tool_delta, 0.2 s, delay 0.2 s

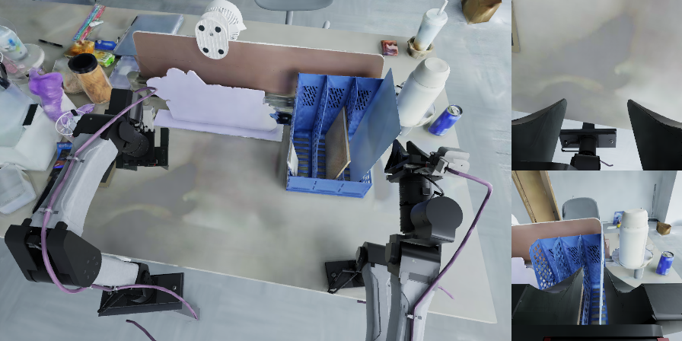R 318 534 373, 11 -25 96, 99 11 -9, 27. L -300 686 418, -1 92 39, 100 0 3, 83. Camera 874, -1 86 50, 100 2 0

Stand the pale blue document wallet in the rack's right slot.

R522502497498506496501 L500500500500500500501
